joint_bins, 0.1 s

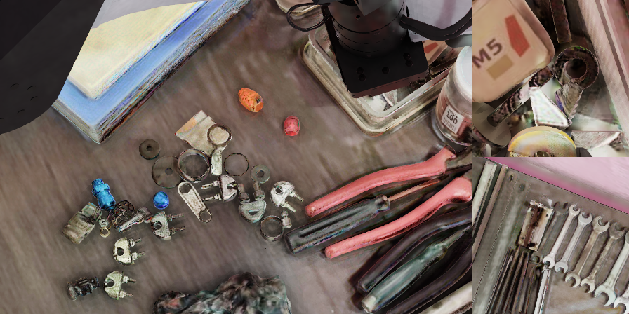R joints -14 78 99 -84 -6 -12, 277 -283 317, 46 -1 -89, -2 -100 0, 98. L joints -24 130 102 -49 -1 14, 448 37 36, 22 -7 -97, -60 -80 -8, 27. Camera 53 -134 819, 29 25 -92, 63 -78 -1

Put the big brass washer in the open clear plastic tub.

128 128 128 128 128 128 255 128 128 128 129 128 128 56
